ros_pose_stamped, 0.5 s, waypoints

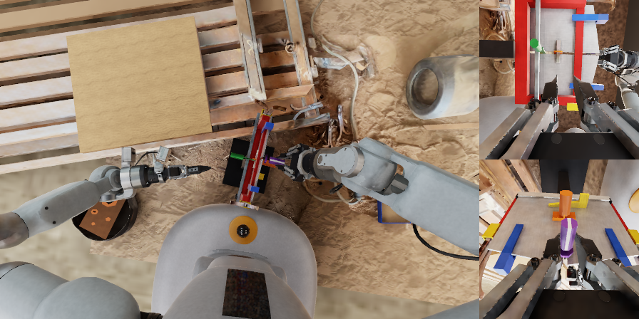R 330 -60 448, 4 44 -90, -100 6 -1, 18. L 289 139 375, 26 -96 -6, 1 -6 100, 19. Camera 258 37 1233, 8 1 -100, 13 -99 0
right_pose: {position: {x: 0.3302, y: -0.0603, z: 0.4484}, orientation: {x: -0.668, y: 0.709, z: 0.152, w: 0.168}}
right_gripper: {position: 0.0178}
left_pose: {position: {x: 0.2890, y: 0.1394, z: 0.3751}, orientation: {x: 0.721, y: 0.093, z: 0.090, w: 0.681}}
left_gripper: {position: 0.0194}

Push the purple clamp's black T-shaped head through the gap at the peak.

right_pose: {position: {x: 0.3320, y: -0.0474, z: 0.4493}, orientation: {x: -0.668, y: 0.709, z: 0.151, w: 0.167}}
right_gripper: {position: 0.0000}
left_pose: {position: {x: 0.2892, y: 0.1393, z: 0.3753}, orientation: {x: 0.721, y: 0.092, z: 0.091, w: 0.681}}
left_gripper: {position: 0.0204}
